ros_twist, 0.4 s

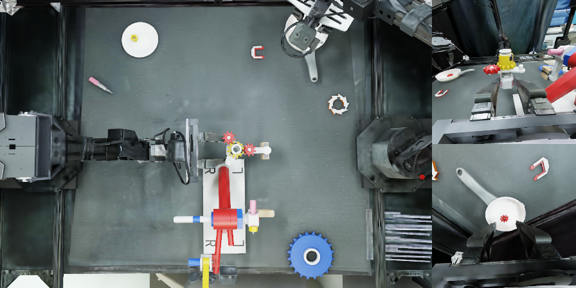R 332 -238 74, 2 -3 -100, 54 84 -1, 45. L 6 -35 104, 0 -100 1, -100 0 0, 28. Camera -21 -3 832, 6 1 -100, 0 -100 -1

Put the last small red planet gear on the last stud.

right_twist: {linear: {x: 0.027, y: -0.015, z: -0.010}, angular: {x: 0.01, y: 0.00, z: 0.05}}
right_gripper: {position: 0.046}
left_twist: {linear: {x: 0.000, y: 0.000, z: 0.000}, angular: {x: 0.00, y: 0.00, z: 0.00}}
left_gripper: {position: 0.000}
